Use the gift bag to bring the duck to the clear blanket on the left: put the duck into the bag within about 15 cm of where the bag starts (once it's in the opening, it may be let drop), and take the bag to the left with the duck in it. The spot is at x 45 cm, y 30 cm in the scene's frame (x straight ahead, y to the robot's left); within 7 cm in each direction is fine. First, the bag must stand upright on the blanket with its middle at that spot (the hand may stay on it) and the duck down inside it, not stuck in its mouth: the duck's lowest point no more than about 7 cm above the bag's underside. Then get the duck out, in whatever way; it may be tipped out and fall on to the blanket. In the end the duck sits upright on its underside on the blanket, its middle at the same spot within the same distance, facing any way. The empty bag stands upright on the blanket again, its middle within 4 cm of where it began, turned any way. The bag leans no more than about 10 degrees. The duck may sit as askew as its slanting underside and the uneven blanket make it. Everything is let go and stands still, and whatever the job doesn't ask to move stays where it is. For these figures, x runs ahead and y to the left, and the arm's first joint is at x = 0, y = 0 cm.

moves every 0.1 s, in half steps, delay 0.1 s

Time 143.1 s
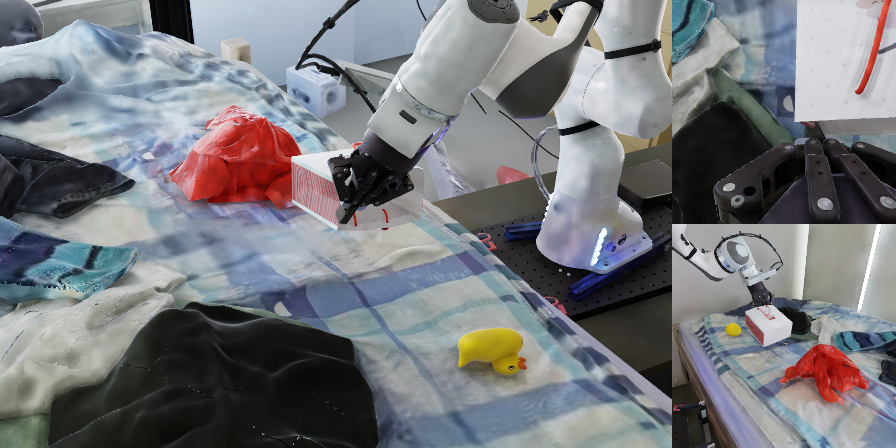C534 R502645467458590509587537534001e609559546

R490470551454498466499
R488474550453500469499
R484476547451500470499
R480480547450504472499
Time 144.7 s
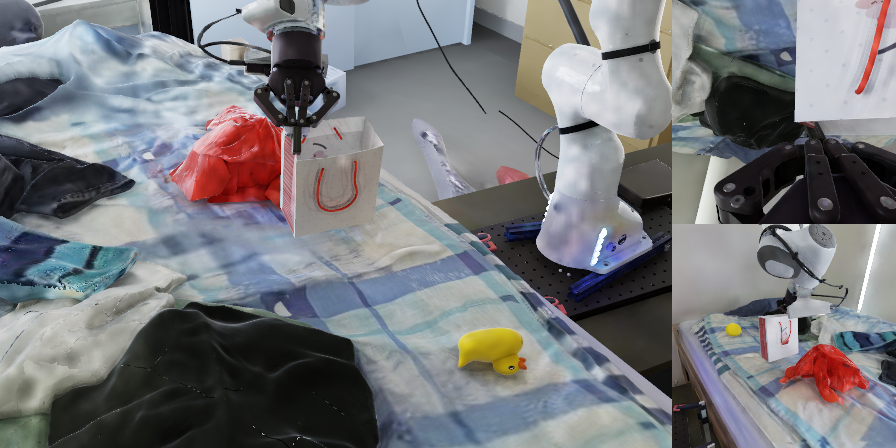C534 R486637495502567426599507508001e600560555

R458524547471506488499
R465530537481506490499
R475522523486504493499
R482520516490504495499
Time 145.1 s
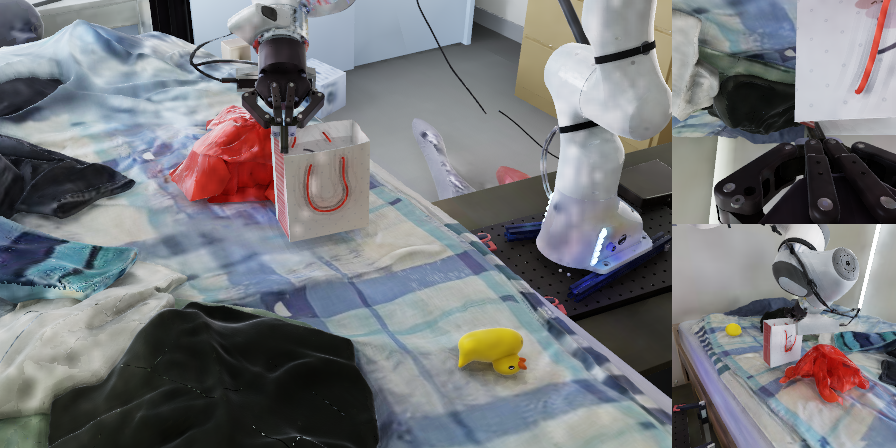C534 R482641502504557418600502506001e591562553

R485518512492504497499
R488516513492506497499
R491514514494506496499
R491514516494506496499
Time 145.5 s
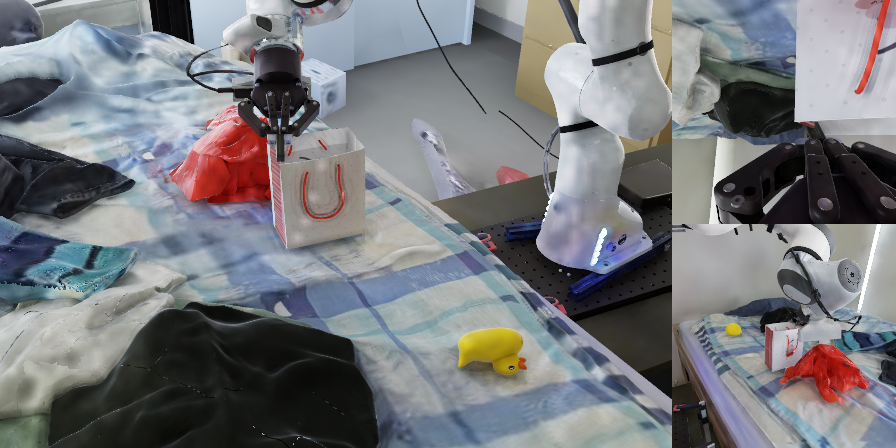C534 R480645503505556418600501507001e588563552

R493508514492506497499
R494508511492506497499
R493512509493506498499
R495512509493506498499
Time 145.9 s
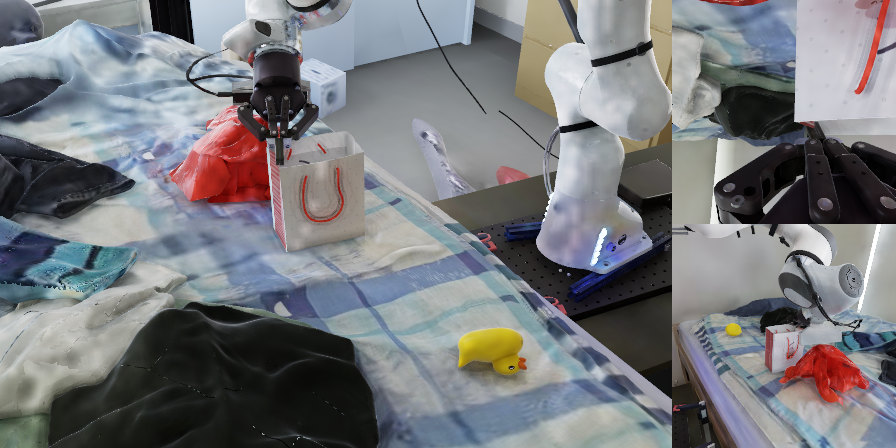C534 R480646503505556417600500507001e587564552

R495512509495506498499
R495512509495506498499
R495510509495506498499
R495510509495506498499
R495510509495506498499
R495510509495506498499
R495510509495506498499
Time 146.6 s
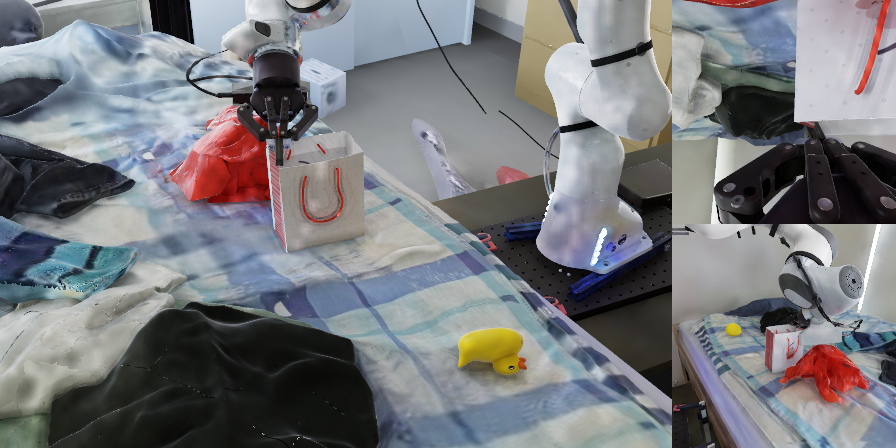C534 R480646503505556417600500507001e586564552

R497510508495504498499
R500510504
R501512502
R503512501
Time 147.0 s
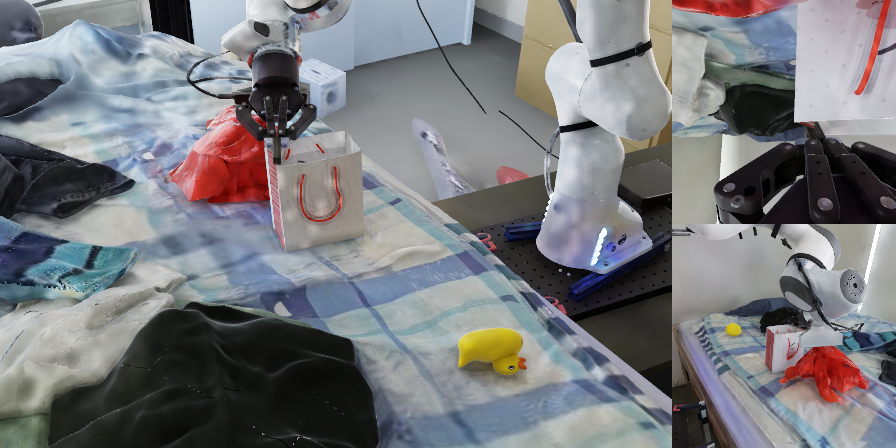C534 R479646504504554416600500505001e586564552

R503512501
R503510501
R503510501
R503510501
R503510501
R503510501
R503510501
R503510501502500499536
R503510501502500499536
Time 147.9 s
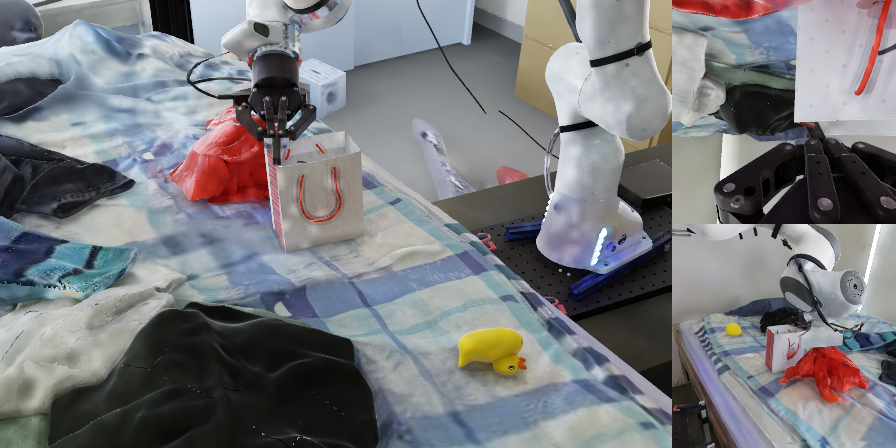C534 R479647504504553415600500505003e585564552

R504510500502500499532
R502500499502502499523
R502490499500502500513
R502486499
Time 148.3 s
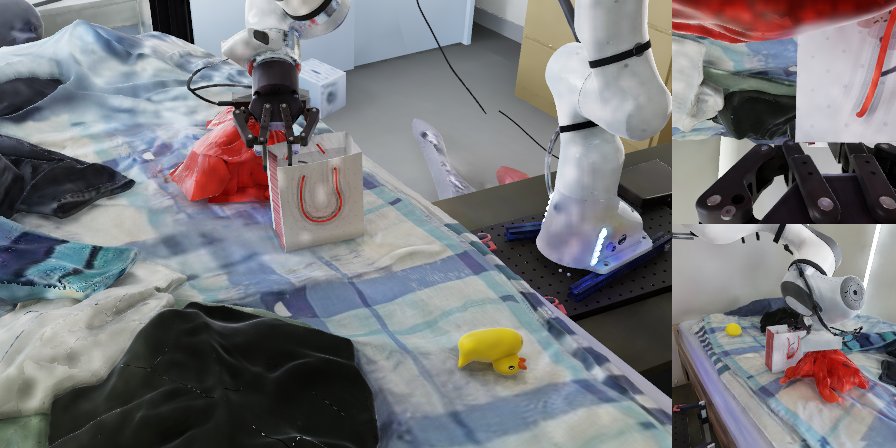C534 R479650504505554416600499505035e584565551

R502486499
R502486499
R502484499
R502484499
R502484499
R501484497
R503484497
R503484497
R500470500
R499456503
R495424510
R494394517
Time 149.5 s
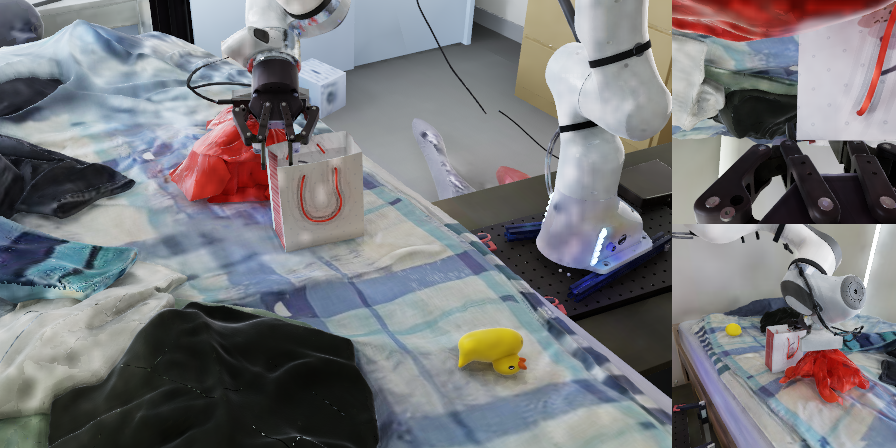C534 R478648505504554416600501505037e585564552

R497392519
R501404519
R507436512504500494500
R509464507504500494500
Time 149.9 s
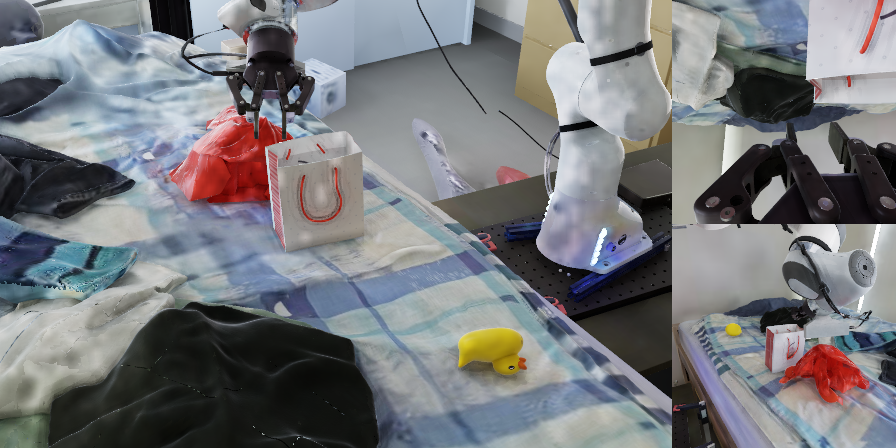C534 R476635507502552415600503504037e588563554

R510480505506500493500
R510486505506500493500
R510486503504500494500
R510486503504500494500
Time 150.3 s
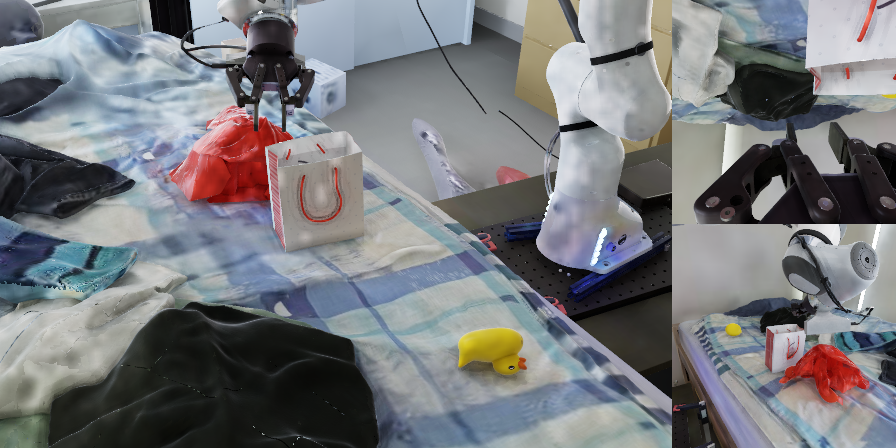C534 R476634507502553415600503504037e588563554

R510486503504500494500
R510486503504500494500
R510486503504500494500
R510486503504500494500
R509484501504500494500
R506486500
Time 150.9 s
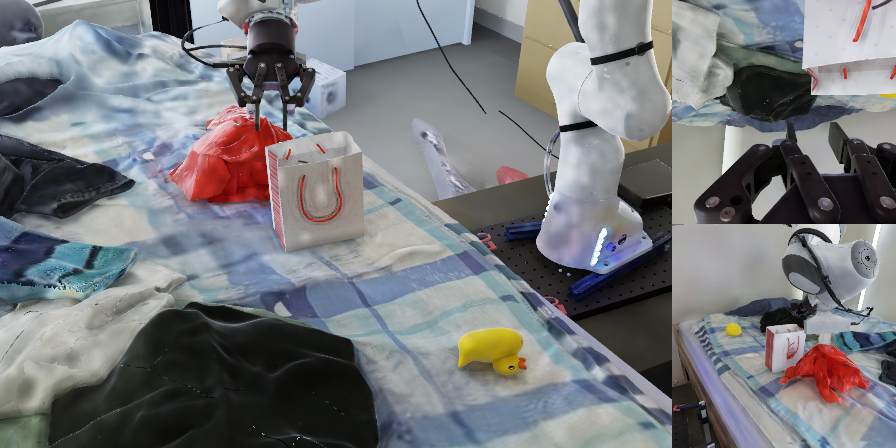C534 R477634508503553416600501504037e589563554

R504490499
R502496499
hold
hold
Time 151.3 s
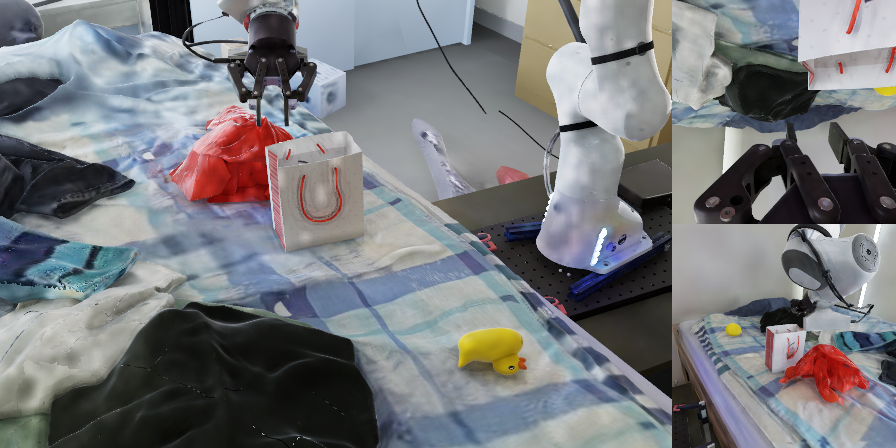C534 R478632508503554416600500504037e589563554

hold
R506500489505494502500
R514500481510490505500
R527500466520482512500
R537498451527476515500
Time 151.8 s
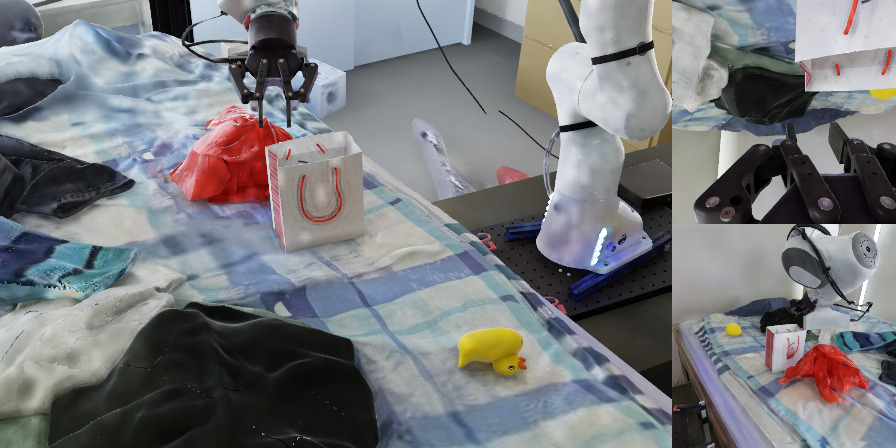C534 R479633507506557418600500507037e590562554

R540498443533472519507
R540498439535472523507
R539500440535472523507
R539500441535472523500
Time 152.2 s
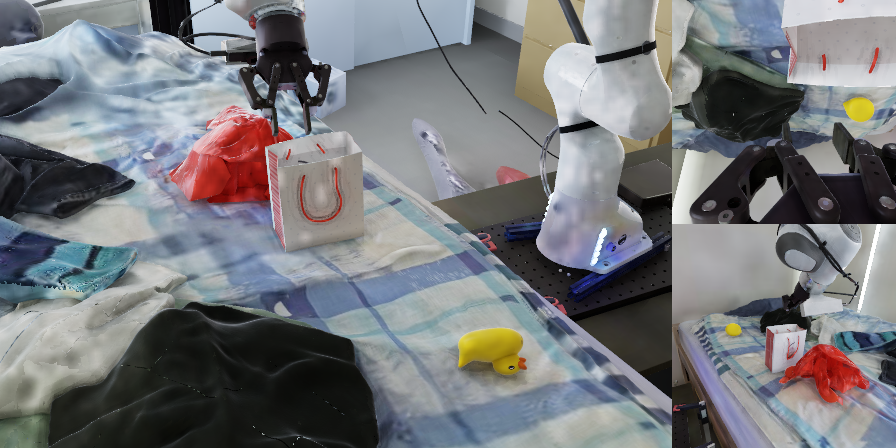C534 R486633499513570430597505524044e594561553

R538502444535470523505
R538502444535470523500
R536504445535470523500
R536504445535472523500
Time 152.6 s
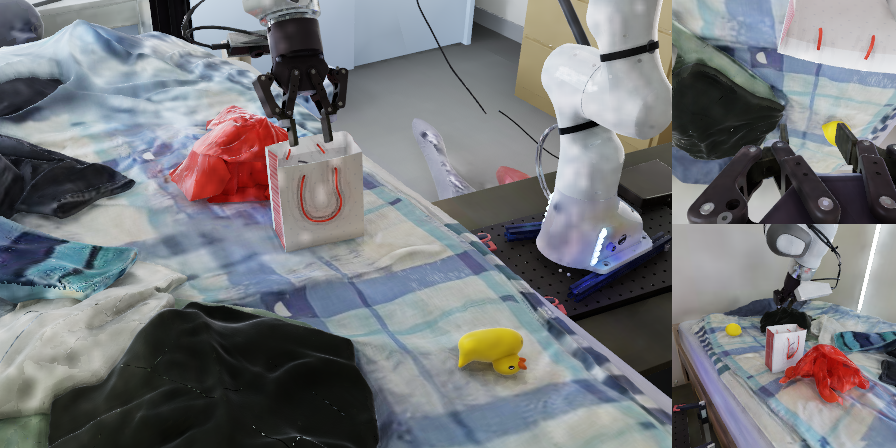C534 R493633491516584447591509541049e598560552

R537504442535470523505
R537502442533470524505
R537502440533470524506
R537502440533470524500
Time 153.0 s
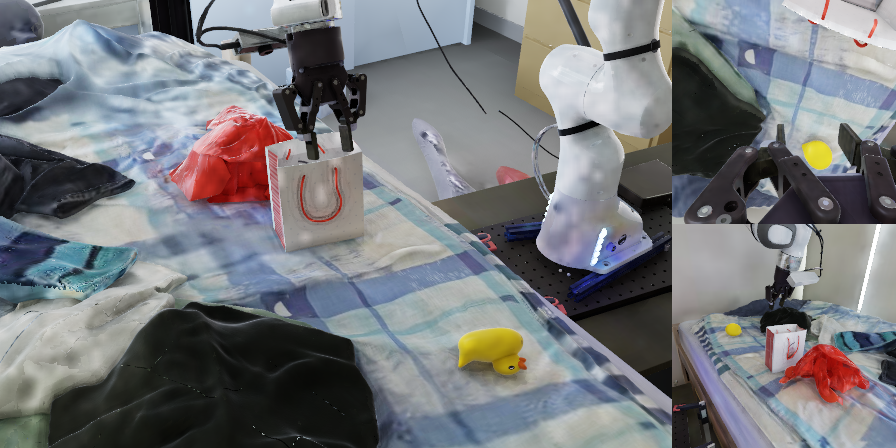C534 R500633483514593467581508557054e601560550

R537502440532470522500
R537502440532470522500
R541504436531468518505
R546506432529466514505
